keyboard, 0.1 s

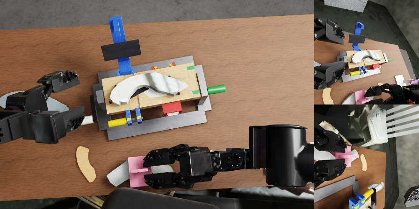R -20 964 30, -82 57 -8, -10 0 100, 18. L -169 810 184, 52 74 43, 12 43 -89, 49. Camera 1266, 0 98 20, 100 0 0

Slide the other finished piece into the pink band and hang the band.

R> a2 f1 x2
